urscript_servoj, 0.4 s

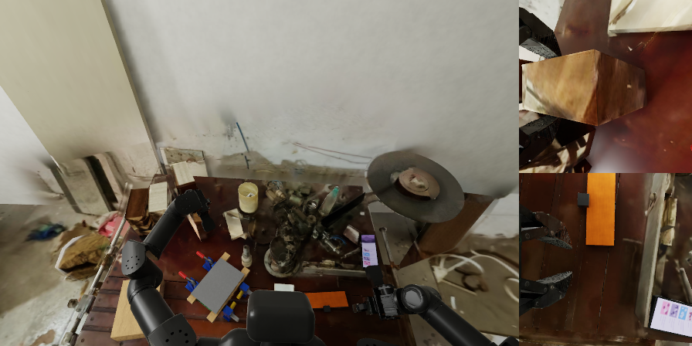R joints -73 -102 85 -133 -124 53 -41, 261 -366 74, 20 3 -98, 14 -99 -1, 39. L joints -75 47 -67 -67 -51 -32 -72, 644 392 132, 41 30 -86, -59 81 0, 79. Camera -92 34 1226, 68 4 -74, 7 -100 1
servoj([-1.2672, -1.7840, 1.4865, -2.3211, -2.1727, 0.9294, -0.7078]) # right
rq_move(149) # right
servoj([-1.3160, 0.8174, -1.1764, -1.1735, -0.8848, -0.5551, -1.2545]) # left
rq_move(43) # left

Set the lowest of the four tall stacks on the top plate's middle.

rq_move(147) # right
servoj([-1.3414, 0.8246, -1.1666, -1.1835, -0.8552, -0.5749, -1.2887]) # left
rq_move(152) # left
